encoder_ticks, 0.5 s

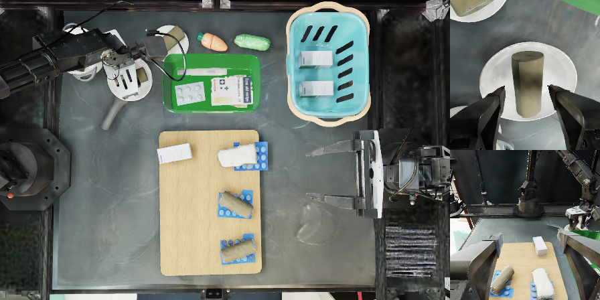R joints 2 -56 70 1 -14 -1, -7 -173 292, -3 100 0, 100 3 1, 63. L joints 42 8 29 1 54 22, 231 217 41, -1 0 -100, -94 -35 1, 50. Camera 16 -9 868, 4 -2 -100, 0 -100 2
2069,1413,2841,2060,1891,2038,63,2528,2143,2372,2056,2660,2301,50

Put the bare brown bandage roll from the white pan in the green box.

2069,1413,2841,2060,1891,2038,63,2528,2161,2387,2056,2629,2305,50
